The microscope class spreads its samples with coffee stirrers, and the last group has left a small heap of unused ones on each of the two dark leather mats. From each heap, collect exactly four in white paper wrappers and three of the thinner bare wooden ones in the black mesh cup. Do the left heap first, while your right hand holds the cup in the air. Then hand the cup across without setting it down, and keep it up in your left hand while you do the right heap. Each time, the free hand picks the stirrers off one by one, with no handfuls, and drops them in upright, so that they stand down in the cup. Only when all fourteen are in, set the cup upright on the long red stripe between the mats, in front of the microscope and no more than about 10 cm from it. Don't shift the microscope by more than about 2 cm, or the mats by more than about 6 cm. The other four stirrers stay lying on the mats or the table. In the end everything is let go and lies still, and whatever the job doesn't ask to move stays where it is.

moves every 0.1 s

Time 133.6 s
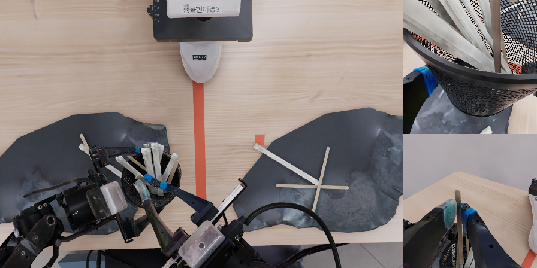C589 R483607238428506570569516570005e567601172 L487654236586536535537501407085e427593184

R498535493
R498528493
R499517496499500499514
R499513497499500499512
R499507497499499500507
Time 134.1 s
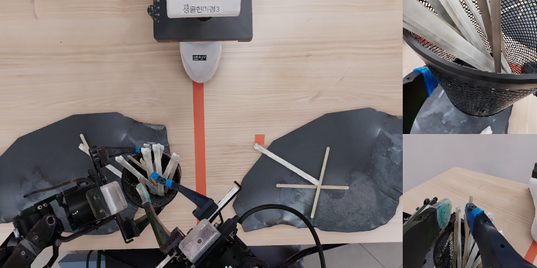C589 R483616237429506570570516569016e565602170 L487654236586536535537501407085e427593184

R499505497
R499503498e497501495
R500504498
R501504499
R501504499
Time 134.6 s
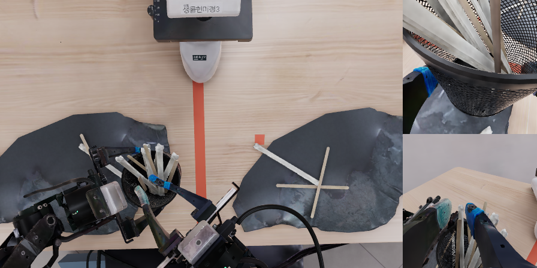C589 R482616236428505570569517570016e565602169 L487654236586536535537501407085e427593184

R500503499
R500502500
hold
hold
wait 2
R503500498497497493500
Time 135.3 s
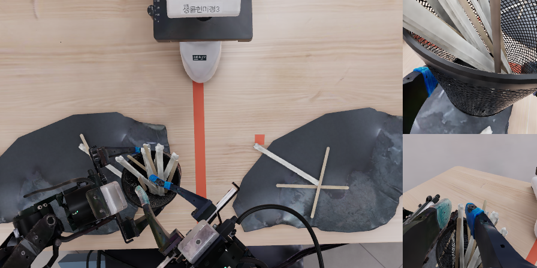C589 R482618235428509569569517570016e566601170 L487654236586536535537501407085e427593184

R507500496495494486500
R520501496494489479500
R530506496492485473500
R540513496492485471500
R543516496493485472500
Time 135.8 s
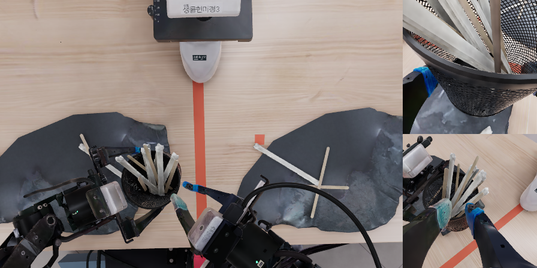C589 R496626231428550548556501583016e578594176 L487654236586536535537501407085e427593184

R546523495492486472500
R547525497492486473500
R548528496491486473500 L509500500
R550531497491487472500 L517500499
R550533496491487473500 L531499499
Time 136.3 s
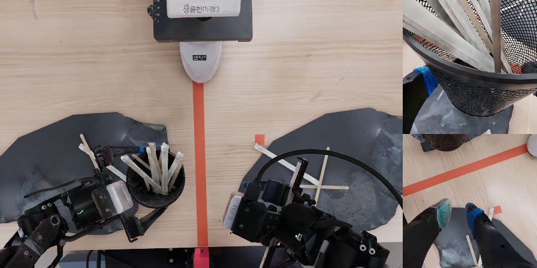C589 R520641228453585522530492595016e586585184 L490654236585538535537502407085e428593184

R549534495491487474500 L542498498
R550537496491488473500 L538497497
R549538496491488473500 L530498496
R539537496492490478500 L515500496
R532535497493491483500 L507500496
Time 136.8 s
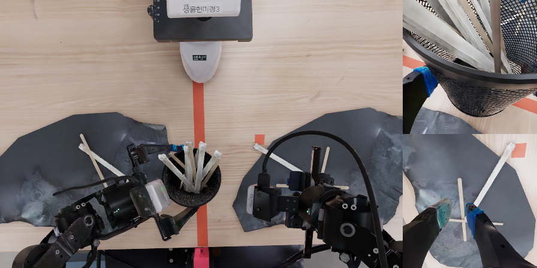C589 R544659226491600503507498600016e584586189 L503653237586537535537502407085e433597185

R520530498495495489500 L503501497
R511525500498498494500e494501514 L502502497
R502513501e498497511 L502501497
R503504502 L502501497
R500499504 L501500498
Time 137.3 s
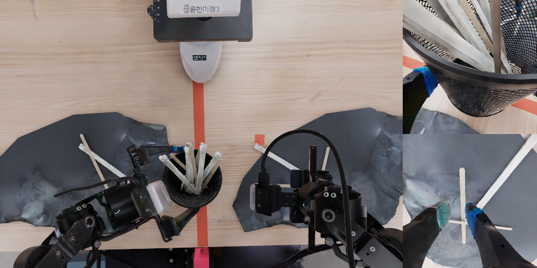C589 R548667225500600499503501600016e581588193 L503654236586537535537501407085e433597185

R500499503 L501500499
R500499503
R500499502
R500499502
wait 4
R501505500
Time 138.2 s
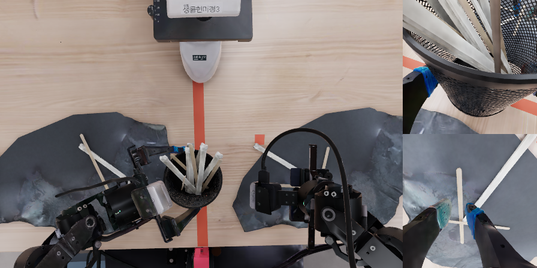C589 R548667226499600500503500600016e581588193 L503654236586537535537501407085e433597185

R502510501499500501500
R503513500
R501513500
R500511499e497500507
R500508499e498499507
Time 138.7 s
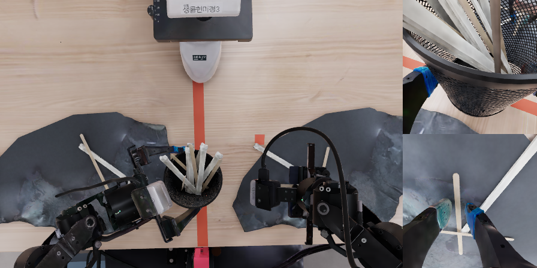C589 R548672226499600499503501600016e579589194 L503654236586537535537501407085e433597185

R501503500500499499484
R501502500500500500484
R501502503502501499494
R502501504503502499500
R501500504503502499500
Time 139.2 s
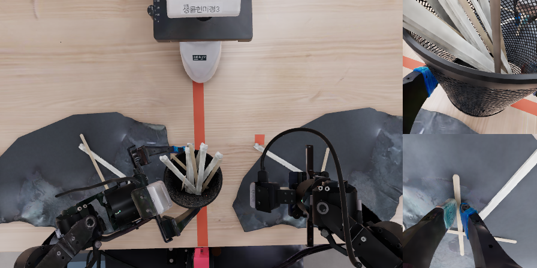C589 R548672224499600497502503600004e580588195 L503654236586537535537501407085e433597185

R501500504503501499500
R501494505503502502497
R502487505503503504497
R499478503503504508497
R495473502504505511497
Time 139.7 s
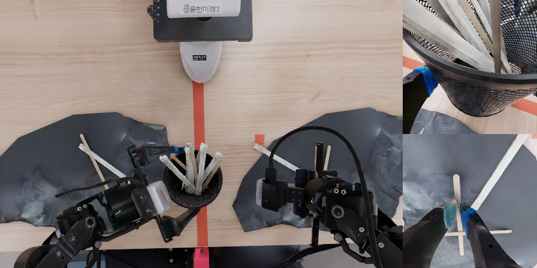C589 R548667227491600502507499600004e583585193 L503654236586537535537501407085e433597185

R492473502504505512497
R492475502503504511497
R494485500501502506497
R498495499
R498500498
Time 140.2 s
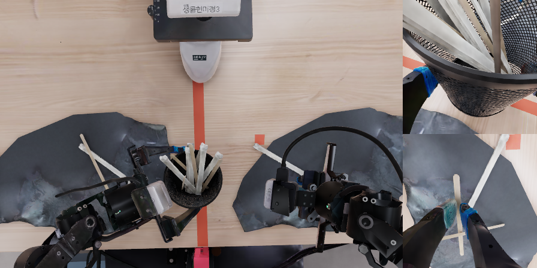C589 R546659228480598506512496599004e588580191 L503654236586537535537501407085e433597185

R499500498
hold
R500500498
hold
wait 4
R498491501502502505507
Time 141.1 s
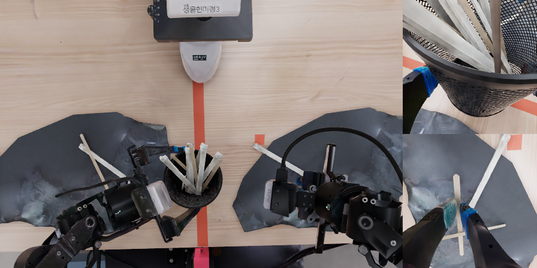C589 R545659227479598506512497599004e588579190 L503654236586537535537501407085e433597185

R497482502504505510500
R494472508506507516500
R489467512506507521500
R484464517507507522500
R483465518506506521500
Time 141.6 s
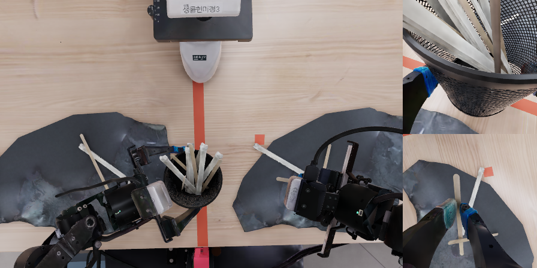C589 R539644232450585517525495597005e593572186 L503654236586537535537501407085e433597185

R479465519506506522500
R479465520505506521500
R478464519505505521500
R477462519505505521500
R476461517505506520500
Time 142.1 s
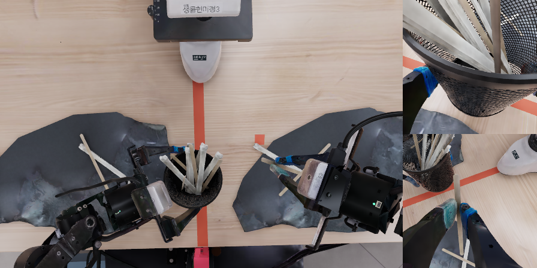C589 R527627241425560529537501593005e593570186 L503654236586537535537501407085e433597185

R475460516505507520500
R474459513506508521500
R473460510506508521500
R472465502505510520500
R471467499505512520500
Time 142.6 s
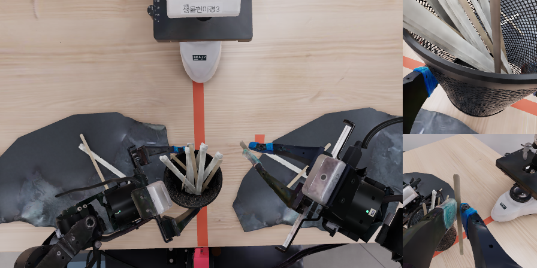C589 R514607246416528547551508586005e592573185 L503654236586537535537501407085e433597185

R470478489505513520500
R470487484505515519500
R472511477503514514500
R475527475502513511500
R484538479500509507500
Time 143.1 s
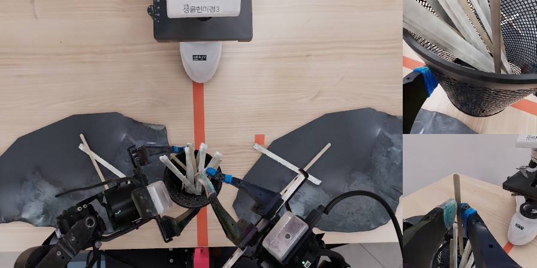C589 R501607239426502567567518572005e586585180 L503654236586537535537501407085e433597185

R490541484499506503500
R496533492499503500500
R497525494
R499516497500500499514
R498511496500500500512
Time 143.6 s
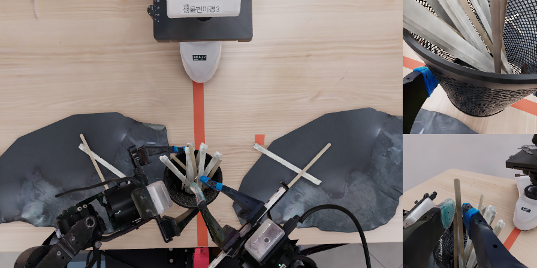C589 R500619236430502571570520569012e580592177 L503654236586537535537501407085e433597185

R498505497501500500507
R499503498
R499502499
R499502499
hold
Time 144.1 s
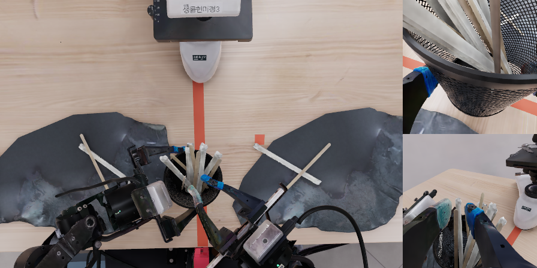C589 R499620235430501571570520569016e580592176 L503654236586537535537501407085e433597185

hold
hold
hold
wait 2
R505497497498502498500
R509495493496505495500
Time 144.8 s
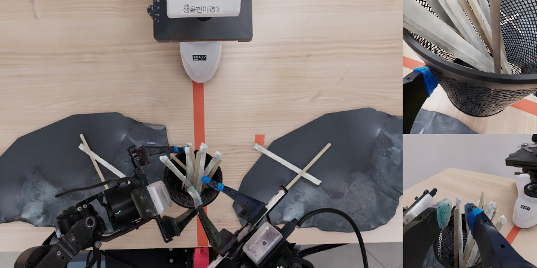C589 R500620235431504572572518567016e581591176 L503654236586537535537501407085e433597185

R520492488494508492500 L500500507500498499490
R528491487492510490500 L501500513500495499490
R535493489492510490500 L501501523500490500490
R536495492493509491500 L500501532501485500490
R527498495495506493500 L500501525501488500490
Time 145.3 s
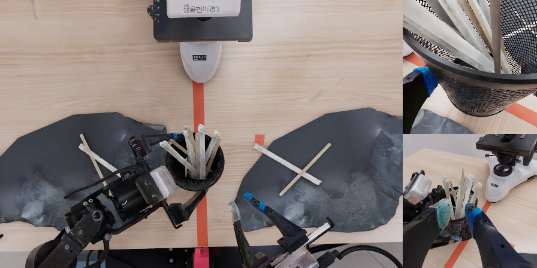C589 R515618230445522581584512554016e590580172 L504654244581536546549500413085e436599186

R527500497495506494500 L499502522500489500490
R533502498495507494500e510476494 L499504524500487500490
R531502499496506493500e509477494 L499503522501487500490
R530502499496506494500 L500505518500488500490
R534503500496506494500 L498508517500486500490
